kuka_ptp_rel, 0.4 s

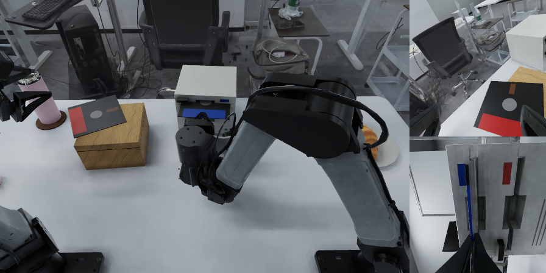R joints 63 127 53 72 69 92, 337 11 114, 99 -10 -1, -1 0 -100, 2. L joints 42 75 51 -28 72 72, 314 376 238, 78 -58 -25, -63 -69 -36, 76. Camera -178 0 563, 70 1 -71, 0 -100 -2

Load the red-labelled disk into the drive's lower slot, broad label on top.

R: PTP_REL {A1 -5.58, A2 2.48, A3 5.17, A4 -2.52, A5 -5.52, A6 -0.16}
R: GRIP(0.0)
L: PTP_REL {A1 1.25, A2 24.41, A3 -15.36, A4 67.31, A5 4.19, A6 -4.70}
L: GRIP(65.7)
